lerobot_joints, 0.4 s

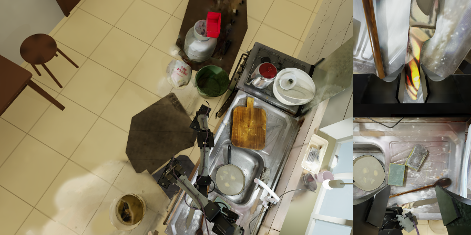R joints -16 98 99 -51 -11 -12, 420 -330 277, 66 0 -75, 0 -100 0, 86. L joints -63 139 108 -34 4 8, 234 -245 20, 13 -40 -91, -95 -32 0, 27. Camera 111 -330 1638, -16 28 -95, 87 49 0
{"right_j1.pos": -16.4, "right_j2.pos": 98.1, "right_j3.pos": 98.6, "right_j4.pos": -50.5, "right_j5.pos": -10.5, "right_j6.pos": -12.4, "right_grip.pos": 99, "left_j1.pos": -63.1, "left_j2.pos": 139.2, "left_j3.pos": 108.0, "left_j4.pos": -34.0, "left_j5.pos": 3.7, "left_j6.pos": 7.6, "left_grip.pos": 31}

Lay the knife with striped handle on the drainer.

{"right_j1.pos": -16.4, "right_j2.pos": 98.1, "right_j3.pos": 98.6, "right_j4.pos": -50.5, "right_j5.pos": -10.5, "right_j6.pos": -12.4, "right_grip.pos": 100, "left_j1.pos": -63.4, "left_j2.pos": 139.7, "left_j3.pos": 109.1, "left_j4.pos": -32.6, "left_j5.pos": 4.7, "left_j6.pos": 7.3, "left_grip.pos": 0}
